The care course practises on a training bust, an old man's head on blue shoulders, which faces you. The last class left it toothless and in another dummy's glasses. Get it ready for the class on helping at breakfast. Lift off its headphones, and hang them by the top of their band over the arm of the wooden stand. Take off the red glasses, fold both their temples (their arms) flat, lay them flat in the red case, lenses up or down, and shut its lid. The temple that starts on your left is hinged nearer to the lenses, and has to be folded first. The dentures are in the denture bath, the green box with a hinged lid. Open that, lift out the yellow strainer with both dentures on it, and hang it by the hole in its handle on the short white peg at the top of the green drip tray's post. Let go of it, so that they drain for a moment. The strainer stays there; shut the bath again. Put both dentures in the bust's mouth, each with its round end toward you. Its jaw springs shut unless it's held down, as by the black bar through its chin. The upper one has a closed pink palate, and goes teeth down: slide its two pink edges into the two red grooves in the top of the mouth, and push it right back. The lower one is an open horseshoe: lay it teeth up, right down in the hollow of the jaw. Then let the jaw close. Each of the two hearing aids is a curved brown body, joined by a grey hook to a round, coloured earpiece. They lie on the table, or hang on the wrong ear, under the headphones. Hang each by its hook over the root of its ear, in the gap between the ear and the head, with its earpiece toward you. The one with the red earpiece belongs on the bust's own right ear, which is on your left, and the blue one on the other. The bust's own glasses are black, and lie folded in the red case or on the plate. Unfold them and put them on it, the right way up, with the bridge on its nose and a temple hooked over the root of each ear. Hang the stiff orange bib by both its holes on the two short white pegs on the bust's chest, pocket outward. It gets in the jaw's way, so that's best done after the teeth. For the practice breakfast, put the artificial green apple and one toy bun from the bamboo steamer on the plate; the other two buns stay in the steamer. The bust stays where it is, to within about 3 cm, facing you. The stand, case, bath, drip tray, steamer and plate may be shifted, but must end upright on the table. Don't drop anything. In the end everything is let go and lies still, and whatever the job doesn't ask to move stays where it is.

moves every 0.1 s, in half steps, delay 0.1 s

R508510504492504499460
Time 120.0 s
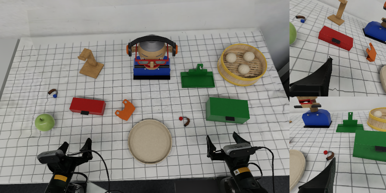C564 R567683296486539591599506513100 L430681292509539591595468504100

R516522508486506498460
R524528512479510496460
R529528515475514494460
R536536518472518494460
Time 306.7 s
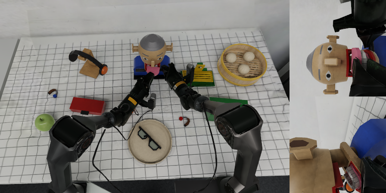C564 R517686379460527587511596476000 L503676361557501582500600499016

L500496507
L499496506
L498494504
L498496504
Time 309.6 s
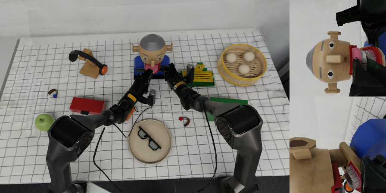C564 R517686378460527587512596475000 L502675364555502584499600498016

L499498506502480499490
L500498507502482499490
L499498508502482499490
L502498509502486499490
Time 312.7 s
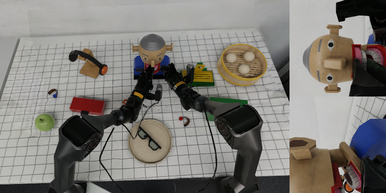C564 R517686378460527587512596475000 L503675369541500591500600500016

hold
hold
hold
hold
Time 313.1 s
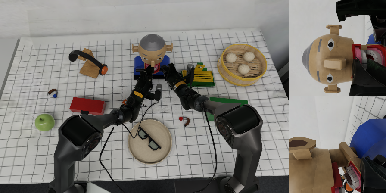C564 R517686378460527587512596475000 L503675369541501591500600499016

R500484497
R500466493
R500456493
R501448494
R500456500
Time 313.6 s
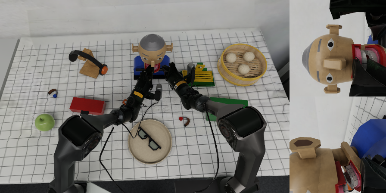C564 R517684377460530587512596473000 L503675369541501591500600499016

R498466501
R498472504
R498476504
R498478504
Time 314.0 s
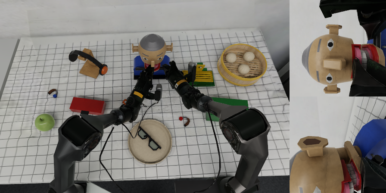C564 R518682377460530587513595473000 L503675369541501591500600499016

R498478504
R498480504
R498484504
R498484504
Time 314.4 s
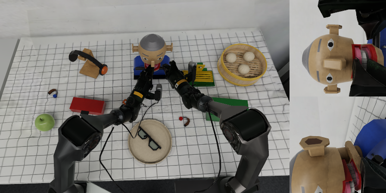C564 R518681377460530587513595473000 L503675369541501591500600499016

R498486504
R498486504
R498490504
R498492501
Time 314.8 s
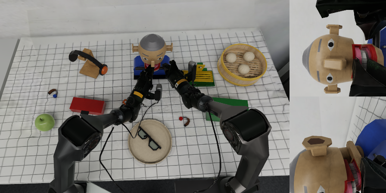C564 R517680377460529587512596474000 L503675369541501591500600499016

R498496501
hold
hold
hold
L500500500500500500514
